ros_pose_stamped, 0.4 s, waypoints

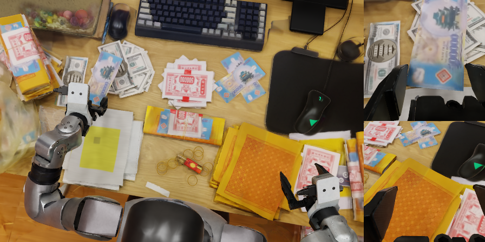R 174 -268 164, 75 35 -57, 40 -92 -4, 81. L 278 270 80, 74 0 -68, 0 -100 0, 62. Camera 80 -8 944, 20 4 -98, 19 -98 0
right_pose: {position: {x: 0.1737, y: -0.2681, z: 0.1644}, orientation: {x: -0.869, y: -0.171, z: -0.451, w: 0.111}}
right_gripper: {position: 0.0814}
left_pose: {position: {x: 0.2777, y: 0.2705, z: 0.0796}, orientation: {x: 0.915, y: 0.001, z: 0.403, w: 0.001}}
left_gripper: {position: 0.0619}

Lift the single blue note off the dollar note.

right_pose: {position: {x: 0.1737, y: -0.2682, z: 0.1644}, orientation: {x: -0.869, y: -0.172, z: -0.451, w: 0.111}}
left_pose: {position: {x: 0.3148, y: 0.2003, z: 0.1024}, orientation: {x: 0.864, y: -0.165, z: 0.470, w: 0.068}}
left_gripper: {position: 0.0483}
